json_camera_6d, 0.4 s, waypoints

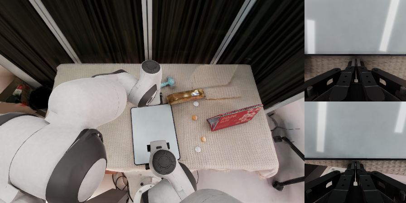R 31 302 767, -1 39 92, 99 -10 6, 1. L -11 0 894, -2 39 92, -99 11 -7, 1. Camera 843, 2 -39 -92
{"right": {"position": [0.031, 0.302, 0.767], "rotation": [-0.118, -0.913, 0.390, 0.993, -0.104, 0.056], "gripper": 0.001}, "left": {"position": [-0.011, 0.000, 0.894], "rotation": [0.130, 0.913, -0.386, -0.991, 0.111, -0.070], "gripper": 0.001}}

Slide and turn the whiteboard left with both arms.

{"right": {"position": [0.027, 0.285, 0.773], "rotation": [-0.119, -0.914, 0.389, 0.993, -0.105, 0.057], "gripper": 0.000}, "left": {"position": [-0.011, 0.020, 0.886], "rotation": [0.129, 0.912, -0.390, -0.992, 0.110, -0.069], "gripper": 0.000}}
